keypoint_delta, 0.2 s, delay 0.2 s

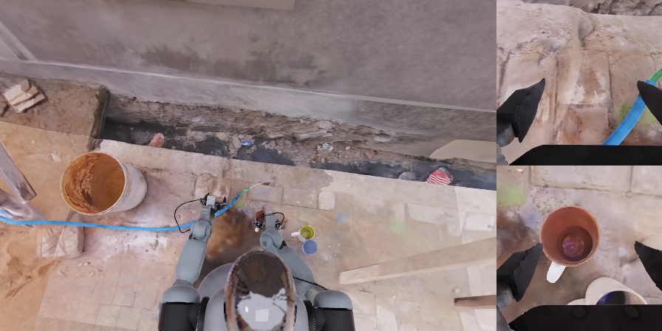R 98 1472 324, 1 86 50, 100 1 -3, 92. L -181 1471 464, 15 59 79, 98 -2 -17, 92. Camera 1609, 0 92 40, 100 0 0

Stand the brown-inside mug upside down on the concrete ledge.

R489514499500501499500501500
